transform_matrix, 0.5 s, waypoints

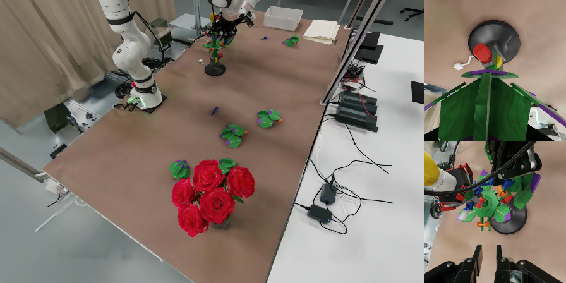R 278 -105 301, -44 24 -87, 89 22 -39, 23. L 239 28 248, -48 -40 -78, 65 -76 -1, 9. Camera 859 -1159 866, -32 51 -80, 86 50 -3
right matrix: -0.094 0.895 -0.437 0.278 0.945 0.218 0.243 -0.105 0.312 -0.390 -0.866 0.301; gripper: 0.023
left matrix: 0.591 0.646 -0.484 0.239 0.507 -0.763 -0.400 0.028 -0.628 -0.009 -0.779 0.248; gripper: 0.009

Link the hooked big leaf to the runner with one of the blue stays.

right matrix: -0.095 0.894 -0.439 0.278 0.945 0.220 0.243 -0.105 0.314 -0.391 -0.865 0.301
left matrix: 0.601 0.652 -0.463 0.236 0.527 -0.758 -0.384 0.030 -0.601 -0.013 -0.799 0.248; gripper: 0.000
